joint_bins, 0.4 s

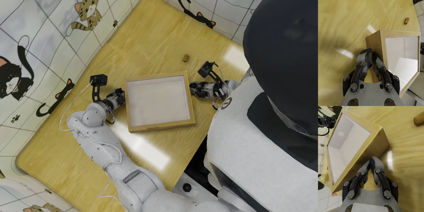R joints -134 -95 90 -119 -67 -15 18, 249 -134 35, 79 33 -51, 3 -85 -52, 0. L joints 48 -81 -64 -50 34 -44 -66, 468 51 42, 1 -75 -67, -71 -47 52, 0. Camera 181 196 1023, 13 -19 -97, -81 -58 0

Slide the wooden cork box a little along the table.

124 124 125 128 125 131 122 0 124 129 137 132 123 127 131 0
